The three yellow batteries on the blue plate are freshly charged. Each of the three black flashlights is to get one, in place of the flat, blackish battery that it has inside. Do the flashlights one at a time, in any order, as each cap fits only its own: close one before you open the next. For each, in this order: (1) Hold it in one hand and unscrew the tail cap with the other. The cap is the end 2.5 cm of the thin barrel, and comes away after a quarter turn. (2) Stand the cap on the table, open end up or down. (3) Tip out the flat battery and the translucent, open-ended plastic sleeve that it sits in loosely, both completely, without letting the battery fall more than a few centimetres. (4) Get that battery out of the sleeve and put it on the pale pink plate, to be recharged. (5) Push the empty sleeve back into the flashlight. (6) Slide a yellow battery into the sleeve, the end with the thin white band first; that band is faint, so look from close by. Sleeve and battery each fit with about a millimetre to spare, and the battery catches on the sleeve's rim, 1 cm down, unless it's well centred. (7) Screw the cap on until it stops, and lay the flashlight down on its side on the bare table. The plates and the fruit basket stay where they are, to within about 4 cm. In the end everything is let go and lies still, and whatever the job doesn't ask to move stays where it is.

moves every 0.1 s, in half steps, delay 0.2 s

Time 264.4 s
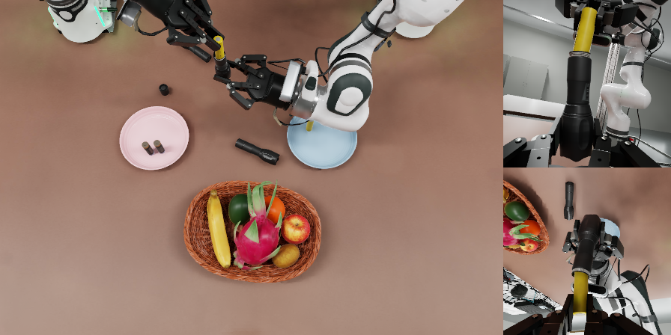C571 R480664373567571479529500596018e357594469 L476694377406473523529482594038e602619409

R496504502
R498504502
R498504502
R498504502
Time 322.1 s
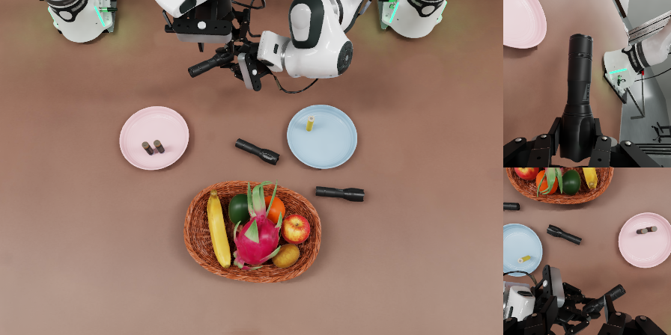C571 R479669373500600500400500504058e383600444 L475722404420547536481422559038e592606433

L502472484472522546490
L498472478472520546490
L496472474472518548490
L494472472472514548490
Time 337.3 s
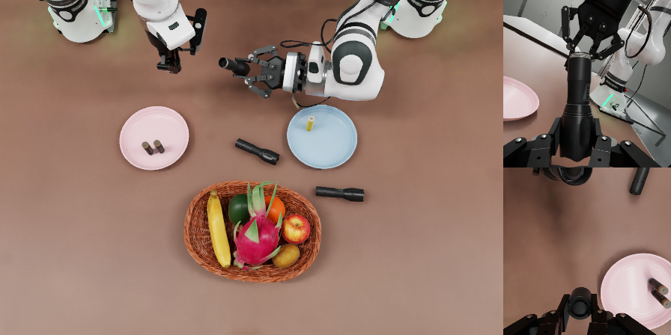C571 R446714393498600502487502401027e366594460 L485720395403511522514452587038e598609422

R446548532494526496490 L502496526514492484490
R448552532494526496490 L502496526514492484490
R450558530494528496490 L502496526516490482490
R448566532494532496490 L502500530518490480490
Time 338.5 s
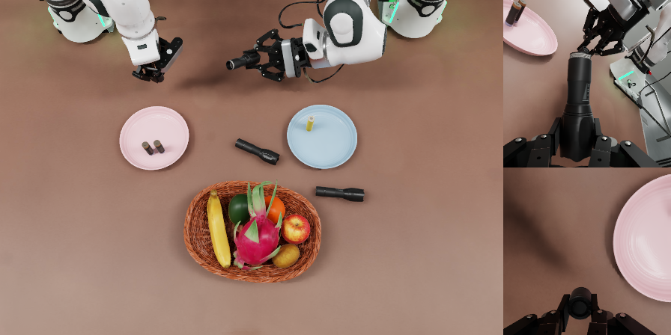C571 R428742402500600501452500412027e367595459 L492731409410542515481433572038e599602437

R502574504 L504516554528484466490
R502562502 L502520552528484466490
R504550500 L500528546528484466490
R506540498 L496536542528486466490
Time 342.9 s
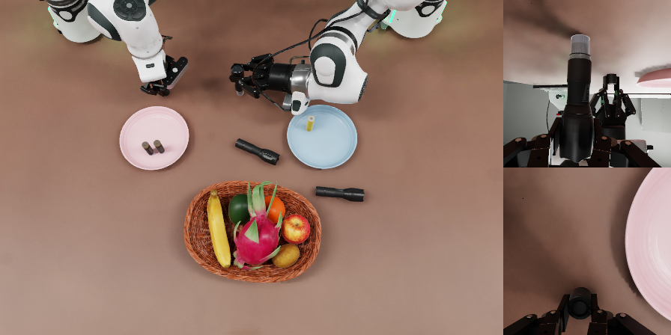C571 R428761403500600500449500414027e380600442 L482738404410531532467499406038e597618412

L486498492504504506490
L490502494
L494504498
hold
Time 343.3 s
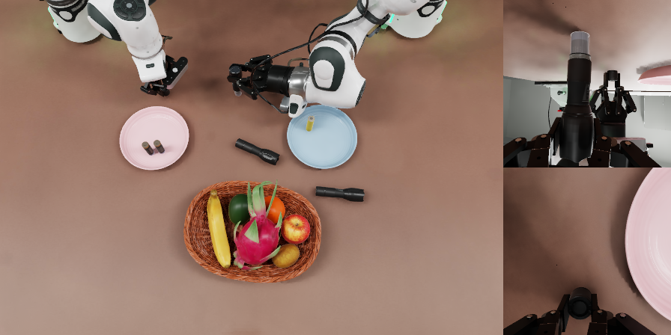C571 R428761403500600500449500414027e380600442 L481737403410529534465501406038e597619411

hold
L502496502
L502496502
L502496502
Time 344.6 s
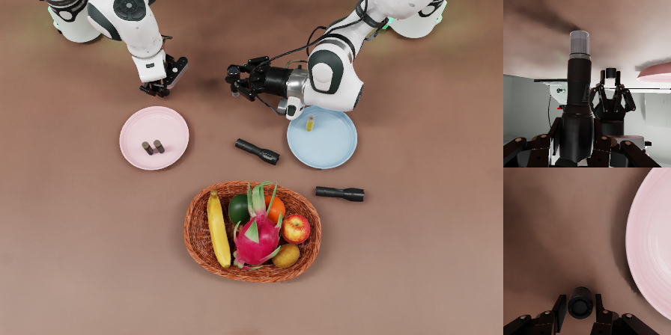C571 R428761403500600500449500414044e380600442 L480736402410527535464500407038e597619411

R500428496 L510444510
R500430496 L512444510
R500440494 L512446510
R498456496 L516438504494498500490
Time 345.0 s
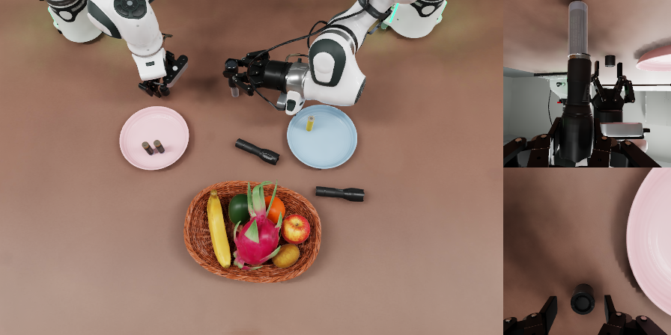C571 R428759404499600500449499414058e379599444 L479728402410527535464499407038e598615416

R496468500 L520430498484498504490
R496474502 L524442490472498510490
R496476502 L526454486460496514490
R498476498 L528470482452496518490
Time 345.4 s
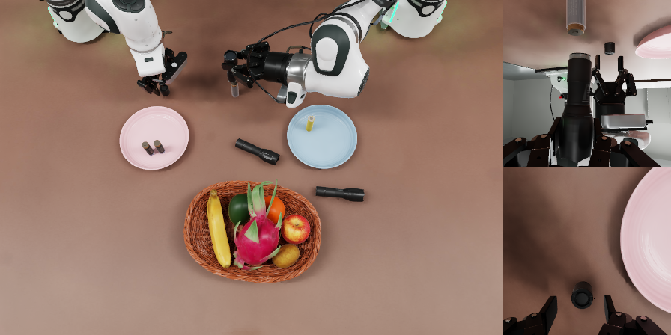C571 R428755403499600499448499414058e376597448 L479719402411528534463495407038e600609422

R498480496 L526480480450494520490
R496486496 L524486476450492522490
R496496498 L522486472448492522490
R514482498500512500500 L522486472448492522490
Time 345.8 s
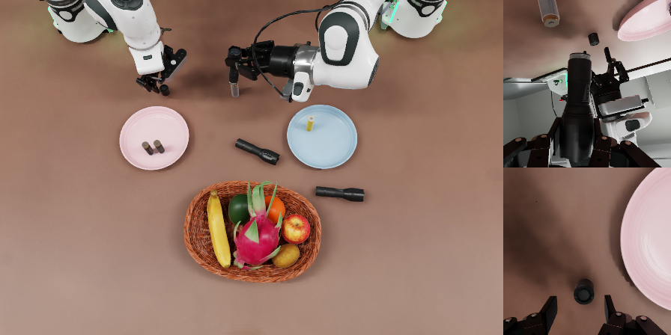C571 R428752403499600500449500414058e374596450 L482714400409529529462471412038e602605428

R534464498502524500500 L522484470448492522490
R558456498502538500500 L524484470448492522490
R578454494500548500500 L524484468448492522490
R590460492500554500500 L526484466448492522490
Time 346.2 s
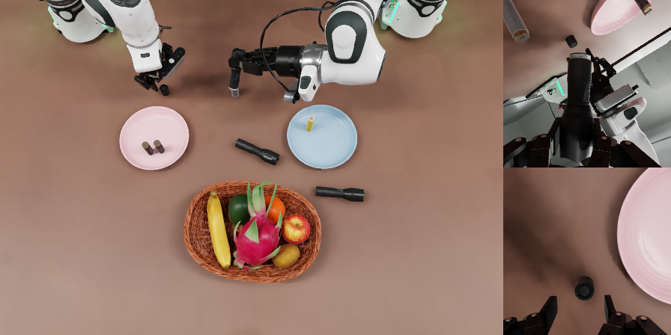C571 R429750404499600500444500417058e373596453 L484713397406526522467445423038e603604430

R594468494500556500500 L526484464448492522490
R594474494502556500500 L526486464446492520490
R596480494502554500500 L526486464446492520490
R598484494502554500500 L526486464446492520490
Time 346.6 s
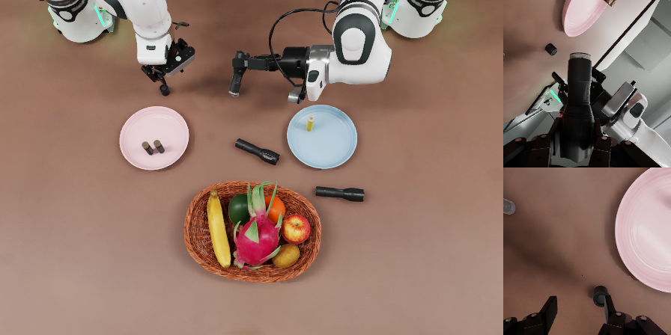C571 R439742403500600499425500434058e372595455 L486712394404521516473424441038e604603431

R600490494504556502500 L526486464448490522490
R602494492504556502500 L526486464448490522490
R602498490504556502500 L526488464448490522490
R602500486504554502500 L524490464446490522490
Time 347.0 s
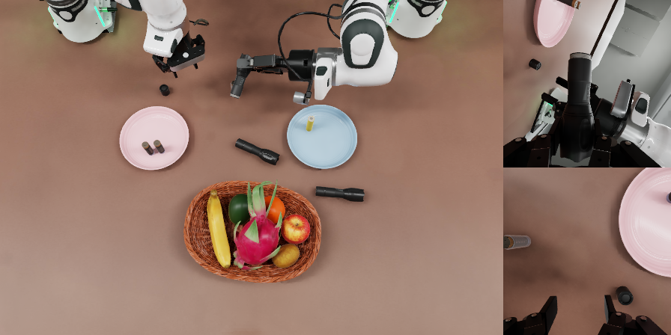C571 R450735404501600499410500457058e373596455 L489710391402515512481409464038e605603430

R602502484504554504500 L524492462446490522490
R602502482502554504500 L522496460448490522490
R602502482502554504500 L522498458448490522490
R602506480500554506500 L520502458450490522490
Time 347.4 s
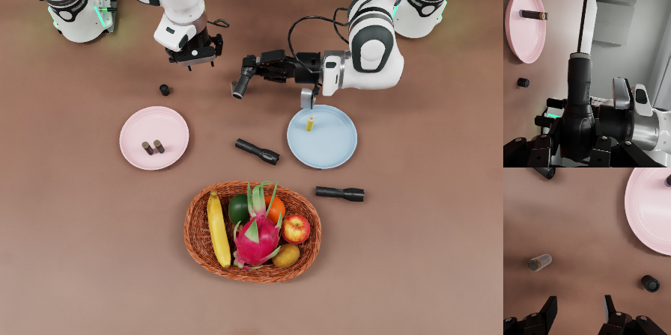C571 R462731404502600500401502483058e376597453 L492707388401508510491401490038e606603429

R600508478500554506500 L520504458450490522490
R592538476500548506500 L518506458450490522490
R586568474498540506500 L518506458448490522490
R562572472498526506500 L518506458448492522490
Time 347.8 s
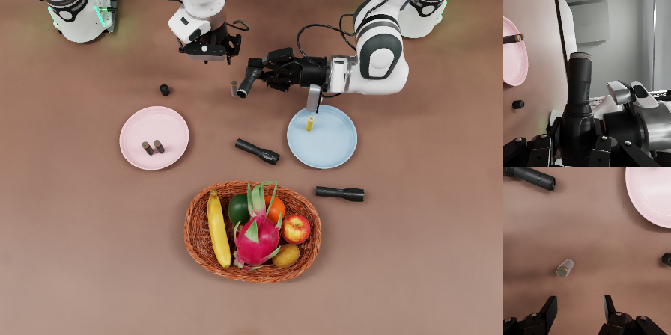C571 R474726405503600501401503510058e381598449 L495705385400500508502401517038e607604427

R544566472498516506500 L518508458448494522490
R532550470496508504500 L516508458448496520490
R526538470494506504500 L518510458446496520490
R522530472494504502500 L516510458446496520490
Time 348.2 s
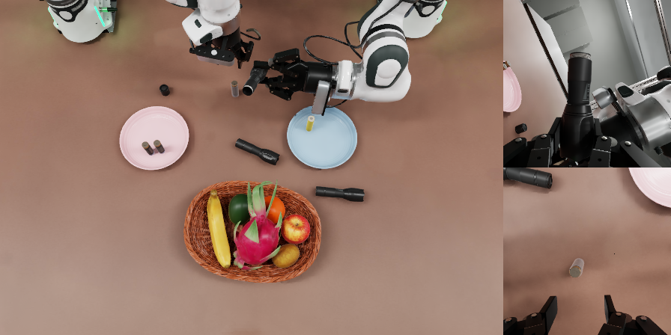C571 R480731405501600503402501522058e387601445 L497704381401491507511410542038e608606423

R522530474494504502500 L518508460446496522490
R518530480496504502500 L518510460448496522490
R512532486 L518510460448496522490
R506526494 L518510460446496520490
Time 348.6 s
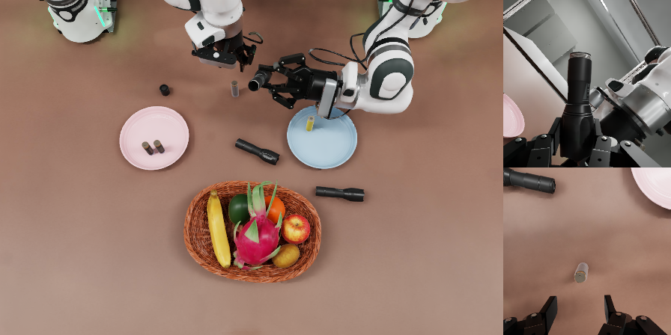C571 R482732403502600501403501524058e388602443 L500702378402484511519426564038e609610418

R502516498 L518510460446496520490
R500504500 L512512466462496516490
R498494500 L512512468466496516490
R496490502 L510514470466496516490
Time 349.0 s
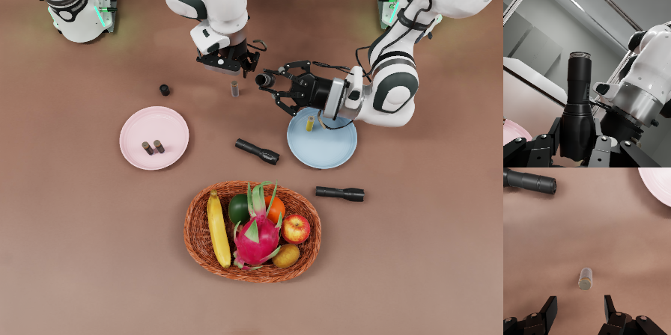C571 R483736402500600501403500525058e391604441 L502701375404479516525447581038e609613413

R494492502 L512514472466494516490
R492492504 L514514468464494516490
R492492504 L516514468464494516490
R492492504 L516512468464496516490
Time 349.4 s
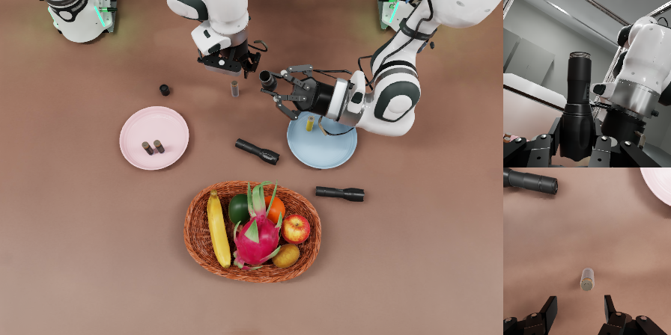C571 R484736401501600501403500525058e392605440 L503701372405476520528462588038e609615410

R492494504 L512514472474496512490
R492494504 L508516476484496508490
R490496504 L504518482492494506490
R490498504 L504518486494494504490
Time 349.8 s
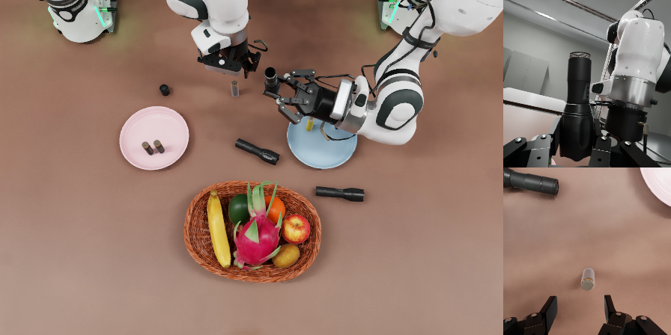C571 R484735401501600500403501525058e392604441 L505700370406474524530477593038e610617408

R492500504 L504518486496496504490
R494502504 L504518486496496504490
L504516486498496504490
L504512490
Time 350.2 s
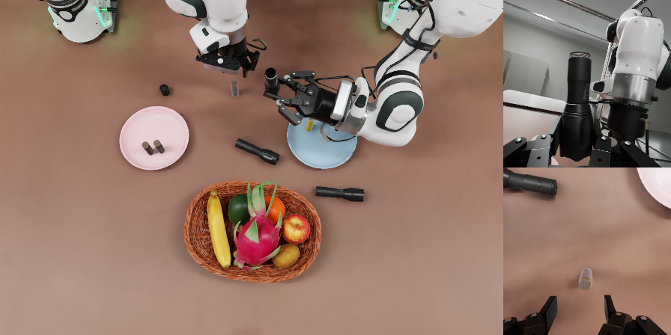C571 R483735402500600500403500525058e391604441 L505700370406474524529479593038e610618408

L502506494
hold
L498494502
L496492504
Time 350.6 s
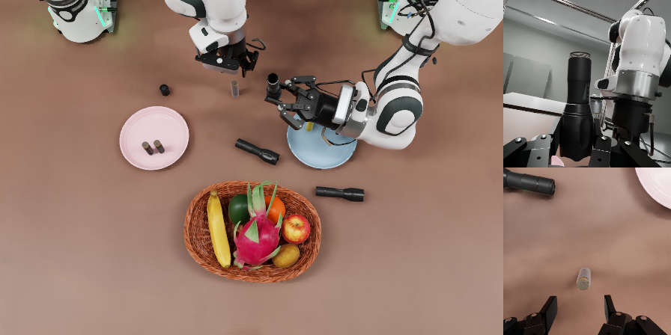C571 R483735402500600500403500524058e391604441 L506703368406473522528480594038e610620405

L498494504
L500496504
hold
hold
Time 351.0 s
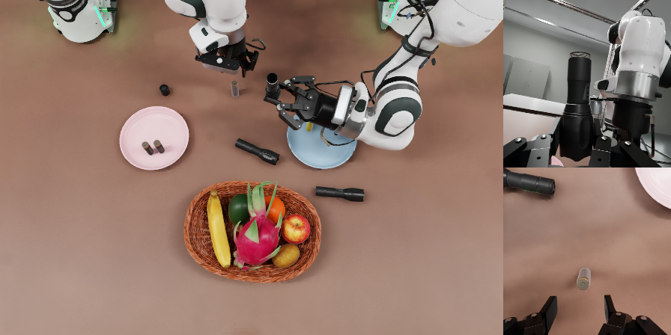C571 R483735402500600500403500524058e391604441 L505702368407472523529481594038e610621405

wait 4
R500520496
R498536494
R496548492
R498556492
R500556492
R504550490
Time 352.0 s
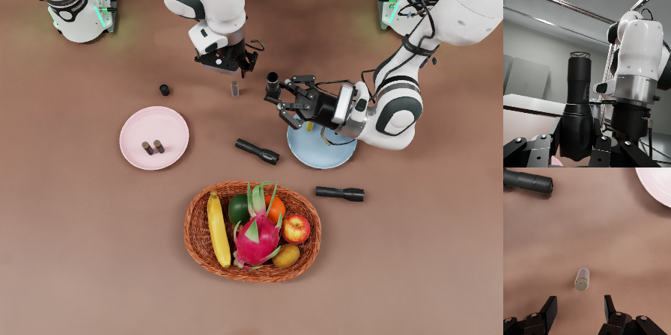C571 R482737402500600501403500525058e391604441 L506702368407472523529481594038e610620405

R504540490
R504534488
R504534488
R504534488
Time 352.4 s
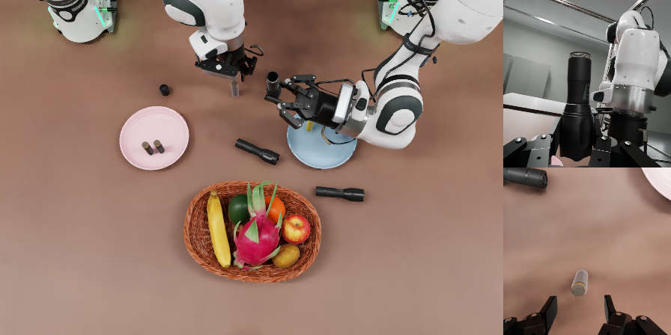C571 R482742402500600502403500525058e393606439 L506702369407473523528481594038e611620406

R504538490
R504536490
R504530490
R504526490
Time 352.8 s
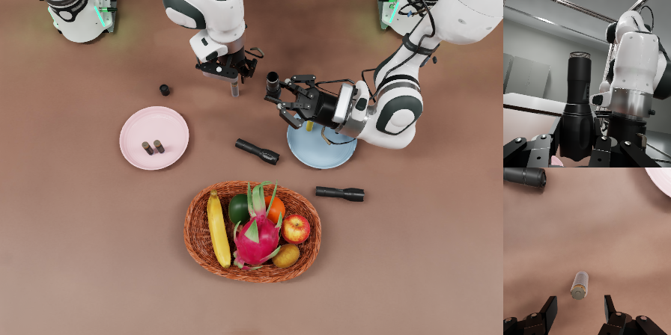C571 R482744402501600501403500525058e394606438 L506702369406473523528481594038e611620406

R504520490
R504518490
R504518490
R504518492
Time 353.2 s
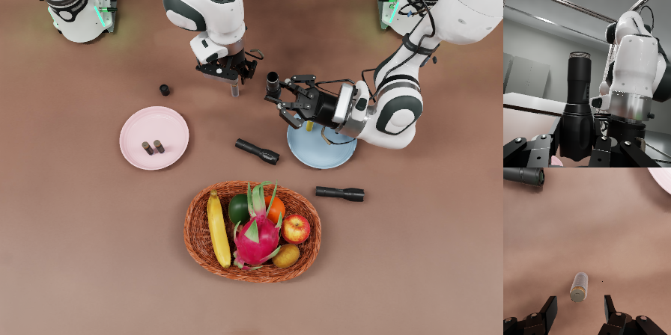C571 R482745402501600501403500525058e395607437 L506702369406473523528480594038e611620406

R504514496
R506508498
R506500500
R506496498
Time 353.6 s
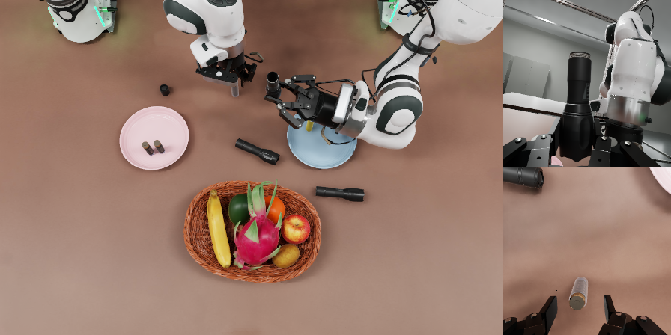C571 R481748401500600501403500525058e396608436 L506702369406473523528480594038e611620406

R504494498
R500496498
hold
hold
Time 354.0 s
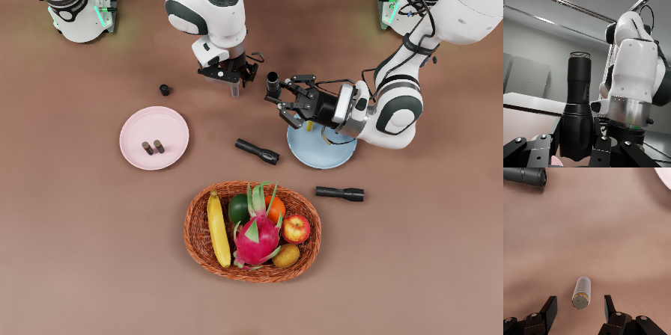C571 R482748401501600500403501525058e396608436 L506702369406473523528480594038e611620406

hold
hold
hold
hold
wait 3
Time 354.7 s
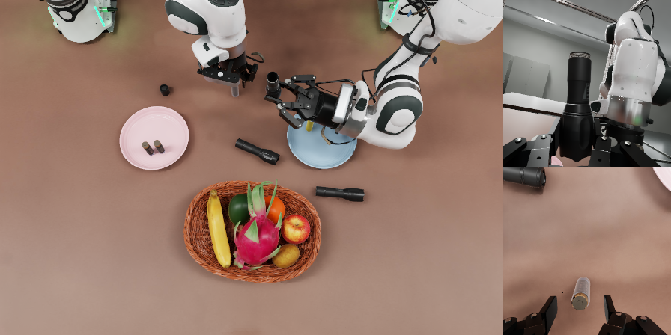C571 R482748401500600500403500525058e396608436 L506702368406473523528480594038e611620406

R500498500500500500460
R500498500500500500460
R500498500500500500460
R500498500500500500461
R500498500500500500479
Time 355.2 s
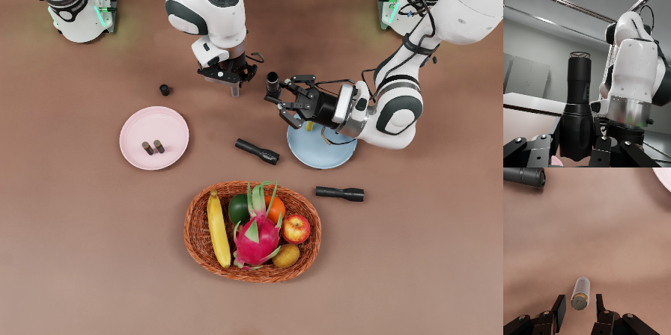C571 R482748401500600501403500525030e396608436 L506702368406473523528480594038e611620406

R500498500500500500482
R500498500500500500482
R500498500500500500482
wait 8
R500478500
R500458500
R500438500
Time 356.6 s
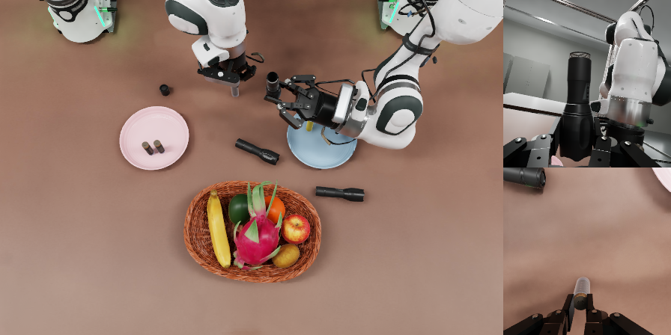C571 R482748401500600501403500525018e396608437 L506702368406473523528480594038e611620406

R498424504
R496418506
R496418508
R496422510
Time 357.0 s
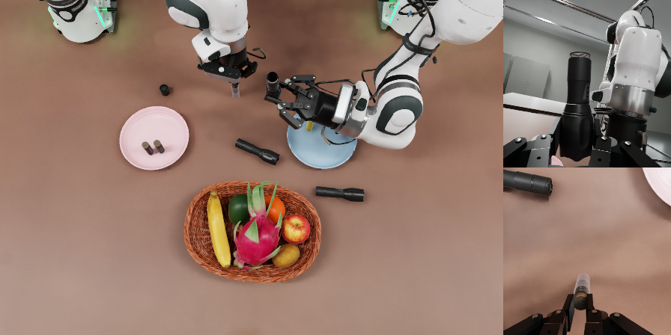C571 R483741400499600499403499524018e394606439 L506702368406473523528480594038e611620406

R498424512
R476444494506510496490
R454462474506520496490
R446480466506522496490
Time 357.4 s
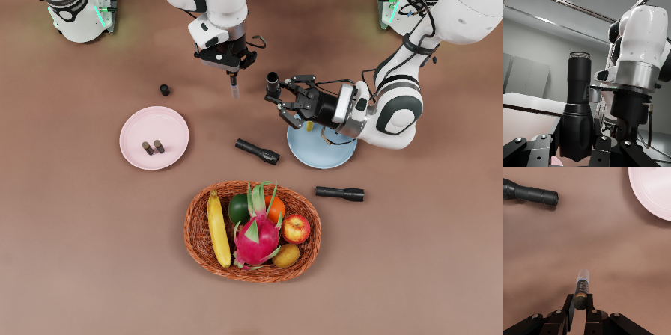C571 R482729399498600497403499525018e389603443 L506702368406473523528480594038e611620406

R432498460506528496490
R426510460506532496490
R424514460506536496490
R424516458504538494490
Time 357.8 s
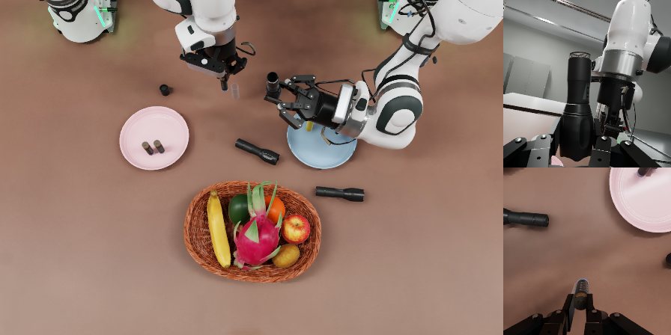C571 R475726392498600498406499535018e385601443 L506702368406473522528480594038e611620406

R426516456504538492490
R428516456502538492490
R428514456502538492490
R428514456502538490490
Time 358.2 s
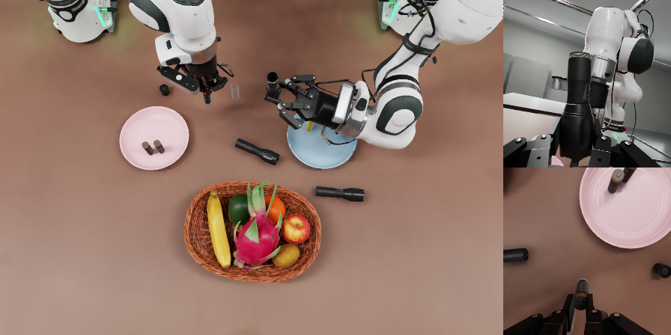C571 R463729382496600499414497551018e382600442 L506702368406473522528480594038e611620406

R430514456502538490490
R428516456502538492490
R430516456500538492490
R434516456500538492490
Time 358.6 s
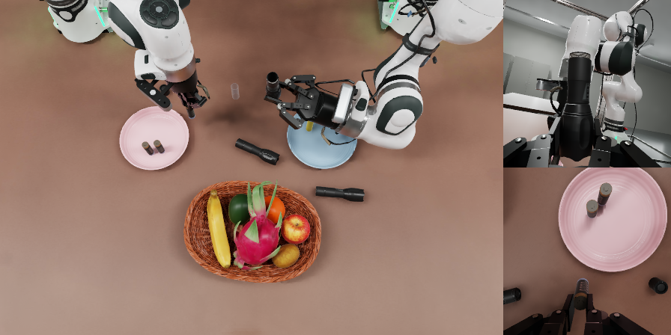C571 R452732373497600500424498565018e380600441 L506702368406473522528480594038e611620406

R438524458500536492490
R444528462500534492490
R458530472502528492490
R474540482502518492490
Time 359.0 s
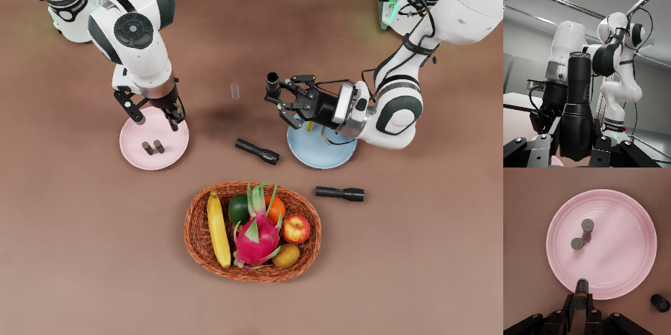C571 R441734365496600499437498577018e378600439 L506702368406473522528480594038e611620406

R488546490502512492490
R496550494502508492490
R502550498502506492490
R504544498502504492490
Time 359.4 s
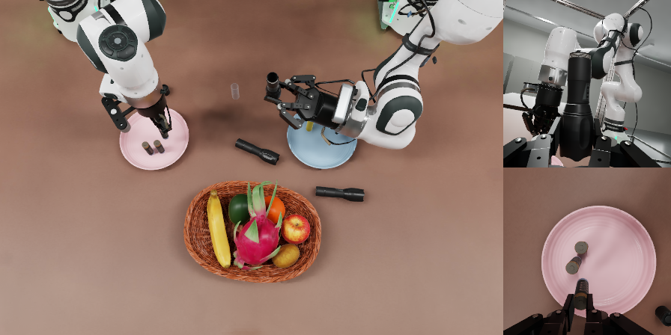C571 R435737361497600499443499582018e378601437 L506702368406473522528480594038e611620406

R506540500502504492490
R506534500502504492490
R506532502502504492490
R506532500502504492490
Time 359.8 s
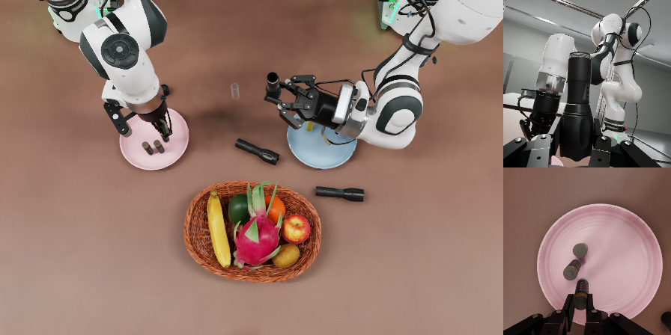C571 R435742361497600500444499583018e379602434 L506702368406473522528480594038e611620406

R504530500500504494490
R504524500500502494490
R504520502500502494490
R504516502500502494490
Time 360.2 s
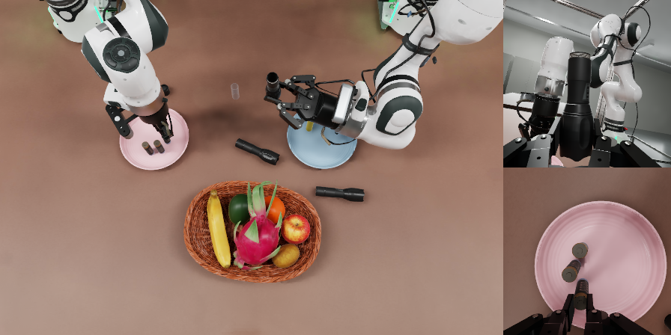C571 R435744361497600500444499583018e380603433 L506702368406473522528480594038e610620406

R504514502500502494490
R504514502500502494490
R504514502500502494490
R502512502502502494490
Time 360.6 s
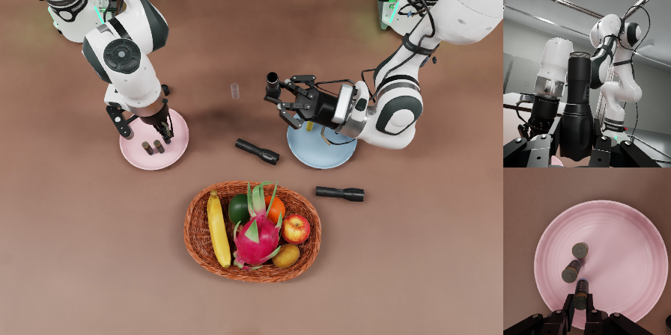C571 R435745360498600500444499583018e380603432 L506702368406473522528480594038e610620406

R500510502
R500504500
hold
hold
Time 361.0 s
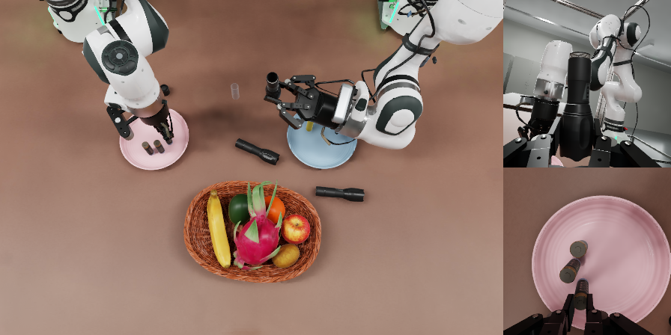C571 R435747361500600500445500584018e381604432 L506702368406473522528480594038e610620406

hold
hold
R500500498500500500540
R500500498500500500540
